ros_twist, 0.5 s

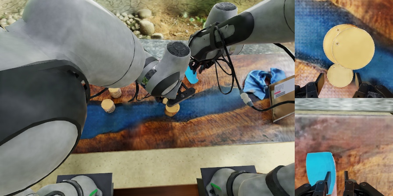R 541 -261 30, -5 -1 -100, 3 -100 0, 29. L 399 -86 23, 0 -1 -100, -45 89 -1, 64. Camera 82 18 720, 42 -1 -91, -5 -100 -1

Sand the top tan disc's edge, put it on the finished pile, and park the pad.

right_twist: {linear: {x: -0.017, y: -0.010, z: 0.133}, angular: {x: 0.00, y: 0.01, z: 0.00}}
right_gripper: {position: 0.049}
left_twist: {linear: {x: 0.002, y: 0.000, z: 0.163}, angular: {x: 0.00, y: 0.00, z: 0.00}}
left_gripper: {position: 0.063}
